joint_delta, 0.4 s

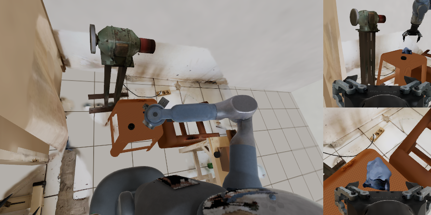R joints -148 -69 97 104 156 39 84, 471 -91 572, 36 -30 -88, -64 -77 0, 103. L joints 138 -59 -80 -90 -62 -32 77, 116 466 630, 80 -55 -26, -57 -82 0, 103. Camera 161 212 1398, 36 -37 -86, -15 -93 34

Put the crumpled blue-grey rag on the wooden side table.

R459483494434498505476500
